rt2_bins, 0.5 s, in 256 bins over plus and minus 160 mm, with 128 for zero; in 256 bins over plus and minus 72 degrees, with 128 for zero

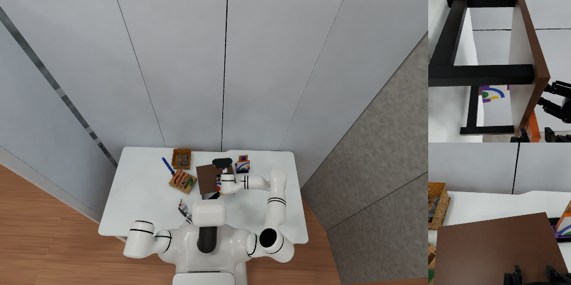R 419 -58 169, 49 4 -87, 7 -100 -1, 40. L 319 -26 126, 77 -64 0, 0 0 100, 29. Camera -158 -34 1384, 55 3 -83, 4 -100 -1

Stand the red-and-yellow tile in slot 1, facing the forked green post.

0 128 128 128 128 128 128 92 132 124 128 128 128 129 255
